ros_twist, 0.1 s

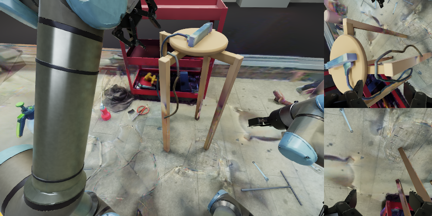R 377 -335 415, 49 2 -87, -5 100 0, 88. L 438 132 771, 42 -47 -78, -52 58 -63, 70. Camera -41 71 948, 69 4 -72, 4 -100 -2

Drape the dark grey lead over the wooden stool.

finished: true
